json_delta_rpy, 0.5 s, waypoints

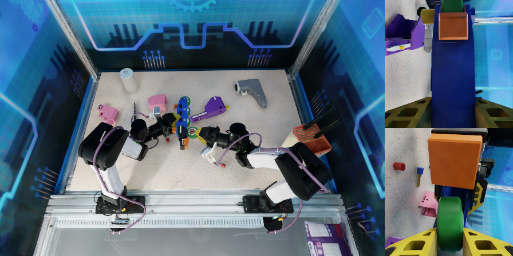R 260 -20 151, 37 91 -19, 0 20 98, 20. L 337 65 148, 52 -85 -1, 0 -1 100, 33. Camera -164 -8 951, 49 1 -87, 0 -100 -2

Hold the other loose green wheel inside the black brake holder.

{"right": {"position": {"x": -2.5, "y": -2.2, "z": 4.4}, "rotation": {"roll": 1.0, "pitch": 0.1, "yaw": 0.5}, "grip": 0.07}, "left": {"position": {"x": -1.8, "y": -2.8, "z": 1.7}, "rotation": {"roll": -0.3, "pitch": -0.1, "yaw": -0.9}, "grip": 0.20}}
